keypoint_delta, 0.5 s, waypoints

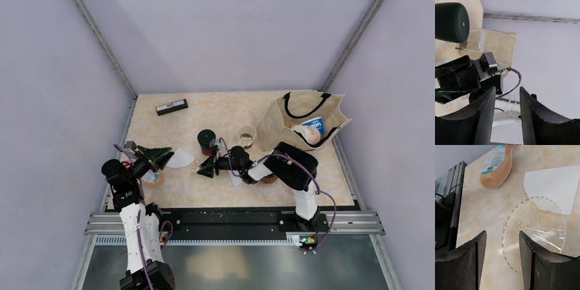R -103 777 326, -99 10 11, 14 47 87, 40. L -206 610 327, 59 5 81, 0 -100 7, 29. Camera 854, -3 87 50, 100 3 0

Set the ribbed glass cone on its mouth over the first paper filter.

R498499502499492501502496509 L500500500500495501500504500
